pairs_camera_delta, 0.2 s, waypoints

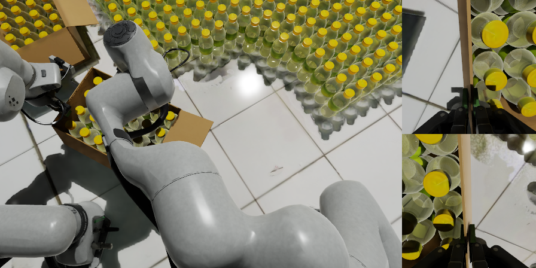R -114 -100 810, 12 28 95, 46 -86 19, 8. L -435 -72 813, 4 31 95, 88 43 -18, 9. Camera 925, -3 -28 -96

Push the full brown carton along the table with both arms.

R: position x=-42 y=-1 z=-11 rotation rx=-0.4 ry=-2.4 rz=+0.8 grip=-8 | L: position x=-41 y=-12 z=-5 rotation rx=+0.8 ry=-0.2 rz=+0.1 grip=-9
